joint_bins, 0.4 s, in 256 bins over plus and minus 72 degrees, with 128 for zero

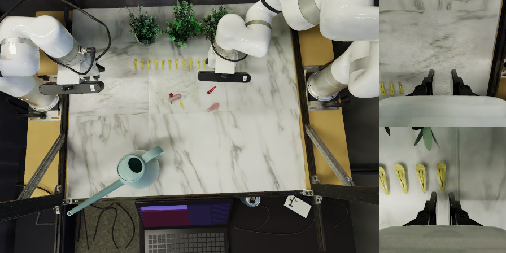R joints -10 8 -37 2 28 -98, 82 -141 28, 0 0 -100, -7 -100 0, 14. L joints 7 -51 -9 0 59 97, 29 316 126, 0 0 -100, 1 100 0, 23. Camera -310 -8 967, 17 -1 -98, -4 -100 0

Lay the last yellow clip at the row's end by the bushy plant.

135 128 118 128 139 191 72 128 128 128 128 128 128 68
